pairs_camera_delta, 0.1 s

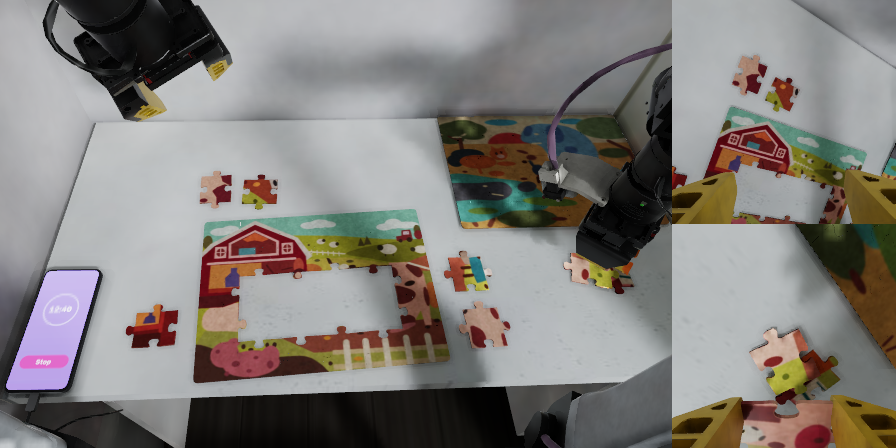R 330 16 590, 6 47 88, 59 -72 35, 43. L -154 -139 476, 9 19 98, 84 -54 3, 56. Camera 571, 2 -56 -83

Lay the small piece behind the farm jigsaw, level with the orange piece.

R: position x=-33 y=-14 z=-6 rotation rx=-2.5 ry=-3.6 rz=-3.5 grip=-5 | L: position x=+0 y=+0 z=+0 rotation rx=+0.0 ry=-0.1 rz=+0.0 grip=+1
